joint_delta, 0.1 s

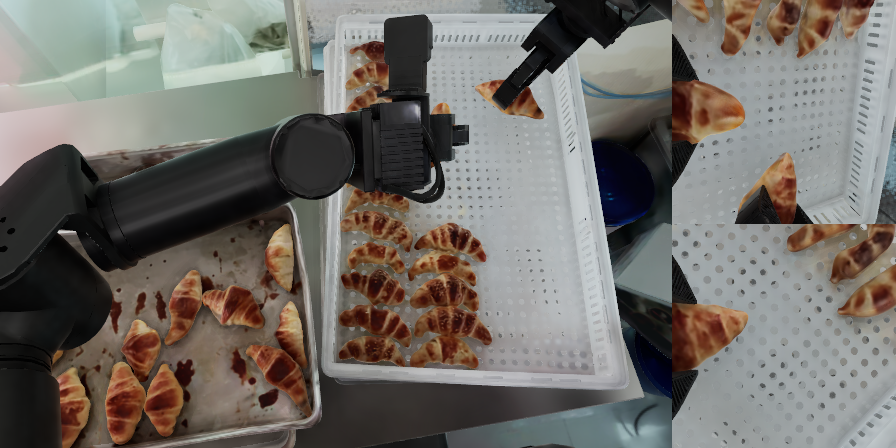R joints 74 -148 -74 -63 -65 71 41, 587 -268 308, 10 11 -99, 64 -77 -2, 44. L joints 101 163 95 -91 131 16 58, 523 -149 306, 47 -42 -78, -25 -91 33, 37. Camera 165 36 921, 36 -3 -93, -10 -100 0

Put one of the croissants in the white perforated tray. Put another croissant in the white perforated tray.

R541460551625566407573498 L501576468620463526415498
